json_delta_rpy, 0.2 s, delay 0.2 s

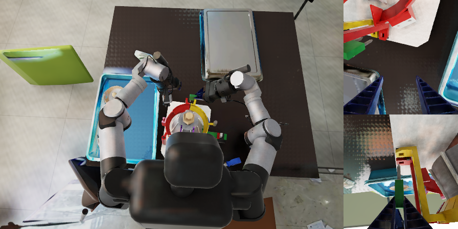R 497 -73 184, 3 66 -75, -99 12 6, 14. L 530 44 183, 6 -32 -95, -2 95 -32, 56. Camera -47 22 1341, 35 2 -94, 4 -100 -1

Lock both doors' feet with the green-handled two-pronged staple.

{"right": {"position": {"x": -0.3, "y": 1.4, "z": -2.2}, "rotation": {"roll": 0.1, "pitch": 0.0, "yaw": 0.1}, "grip": 0.00}, "left": {"grip": 0.55}}
